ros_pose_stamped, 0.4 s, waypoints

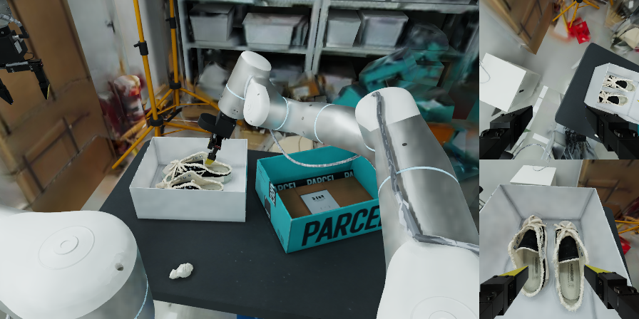R 908 277 146, -10 41 -91, 98 19 -3, 84. L 714 721 425, 1 -3 -100, 46 -89 3, 84. Camera 64 5 830, 77 15 -63, 19 -98 0
right_pose: {position: {x: 0.9084, y: 0.2768, z: 0.1458}, orientation: {x: -0.625, y: -0.750, z: -0.127, w: 0.176}}
right_gripper: {position: 0.0840}
left_pose: {position: {x: 0.7136, y: 0.7212, z: 0.4246}, orientation: {x: 0.972, y: 0.235, z: 0.003, w: 0.014}}
left_gripper: {position: 0.0844}

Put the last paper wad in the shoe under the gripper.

right_pose: {position: {x: 0.7445, y: 0.2629, z: 0.1876}, orientation: {x: -0.586, y: -0.766, z: -0.090, w: 0.249}}
right_gripper: {position: 0.0844}
left_pose: {position: {x: 0.7135, y: 0.7213, z: 0.4245}, orientation: {x: 0.972, y: 0.234, z: 0.003, w: 0.014}}
